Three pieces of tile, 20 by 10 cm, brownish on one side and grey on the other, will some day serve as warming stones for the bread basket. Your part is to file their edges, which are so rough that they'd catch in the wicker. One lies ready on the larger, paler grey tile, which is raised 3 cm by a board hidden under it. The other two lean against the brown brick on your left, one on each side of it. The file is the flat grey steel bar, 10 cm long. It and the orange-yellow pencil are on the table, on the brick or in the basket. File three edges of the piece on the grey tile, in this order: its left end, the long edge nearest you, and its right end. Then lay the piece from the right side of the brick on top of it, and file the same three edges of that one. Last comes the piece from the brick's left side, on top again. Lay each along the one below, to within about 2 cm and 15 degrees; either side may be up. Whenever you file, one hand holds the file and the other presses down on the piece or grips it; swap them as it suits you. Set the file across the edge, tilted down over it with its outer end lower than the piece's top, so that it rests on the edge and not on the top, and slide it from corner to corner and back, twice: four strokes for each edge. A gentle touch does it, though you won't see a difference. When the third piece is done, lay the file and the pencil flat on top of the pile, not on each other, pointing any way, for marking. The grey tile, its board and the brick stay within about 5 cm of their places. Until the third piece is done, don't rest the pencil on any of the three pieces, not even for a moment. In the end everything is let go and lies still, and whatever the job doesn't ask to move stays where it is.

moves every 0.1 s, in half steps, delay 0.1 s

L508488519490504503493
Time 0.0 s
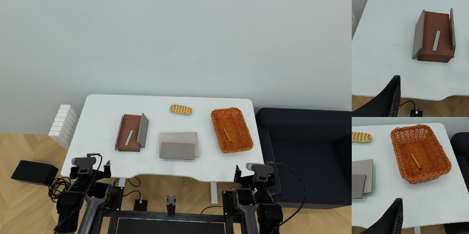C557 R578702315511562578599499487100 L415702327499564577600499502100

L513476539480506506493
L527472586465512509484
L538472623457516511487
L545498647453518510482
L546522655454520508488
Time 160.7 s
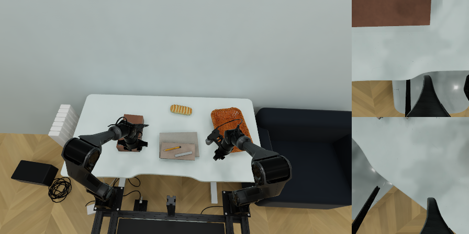C557 R561741346499600499576501565037 L448742357500600500600500491039

done
